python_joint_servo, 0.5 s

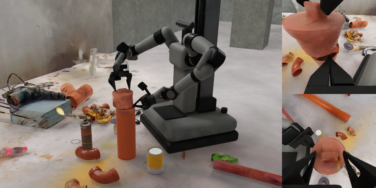R joints -52 28 -44 -120 25 61 -50, 422 96 423, 2 64 -77, 100 -1 1, 77. L joints -61 81 -98 -125 52 -16 4, 354 121 324, 64 -63 -44, -70 -71 0, 0. Camera 891 1625 974, -33 -88 -34, -94 35 0
right.servo_j([-0.914, 0.491, -0.770, -2.088, 0.437, 1.069, -0.875])
right.gripper.move(0.077)
left.servo_j([-1.063, 1.413, -1.716, -2.183, 0.907, -0.279, 0.078])
left.gripper.move(0.000)

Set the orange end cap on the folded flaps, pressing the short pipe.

right.servo_j([-0.956, 0.538, -0.729, -2.115, 0.471, 1.089, -0.925])
right.gripper.move(0.078)
left.servo_j([-1.096, 1.485, -1.736, -2.217, 0.908, -0.263, 0.036])
